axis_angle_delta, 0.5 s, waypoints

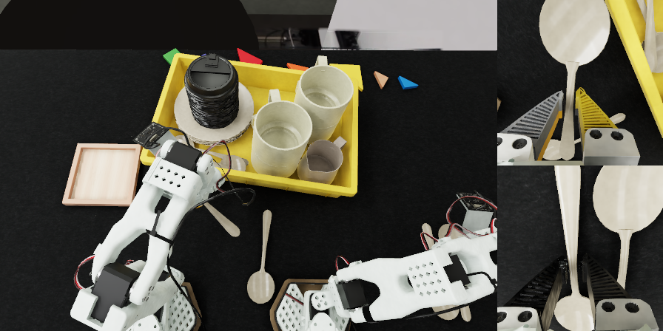R 53 -351 15, 1 1 -100, -6 -100 -1, 6. L 152 46 98, 3 0 -100, 76 -65 3, 6. Camera -14 -1 559, 42 -3 -91, -1 -100 3

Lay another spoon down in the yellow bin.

right position: 0.0 0.0 0.0; gripper: 0.0
left position: 10.5 1.2 -1.4; rotation: -0.06 -0.07 1.00 29.6; gripper: 0.0
